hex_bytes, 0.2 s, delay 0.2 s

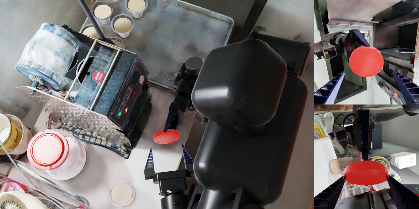R 31 1064 225, -36 -19 -92, -2 -98 21, 89. L 33 1055 174, -13 21 97, -99 1 -13, 103. Camera 1221, 0 95 30, 100 0 0

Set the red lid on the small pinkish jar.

8048008007FA80A7FE3D98017F58937F681D802000
